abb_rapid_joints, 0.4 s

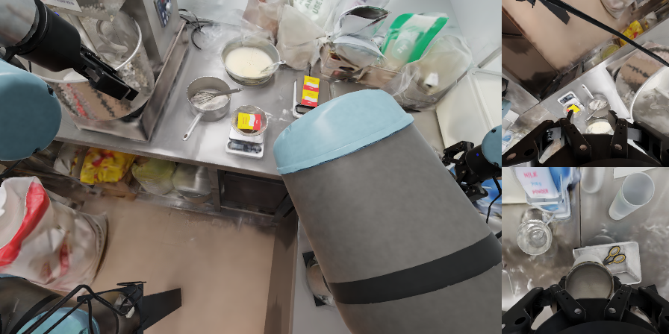R joints 8 -113 126 -103 -90 -151, 180 -597 199, 0 1 -100, -94 35 0, 84. L joints 60 -109 109 -114 -101 23, 433 151 371, 25 -36 -90, 82 57 0, 68. Camera 57 -2 740, 40 -16 -90, -18 -98 10
T_ROB_R: MoveAbsJ [8.5,-112.5,126.4,-103.5,-89.8,-150.8], vmax, fine, tool0;
T_ROB_R: g_MoveTo 83.6;
T_ROB_L: MoveAbsJ [59.9,-108.8,108.7,-113.8,-100.8,22.8], vmax, fine, tool0;
T_ROB_L: g_MoveTo 68.3;

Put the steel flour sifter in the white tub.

T_ROB_R: MoveAbsJ [4.4,-114.1,129.1,-105.3,-89.8,-155.5], vmax, fine, tool0;
T_ROB_R: g_MoveTo 43.4;
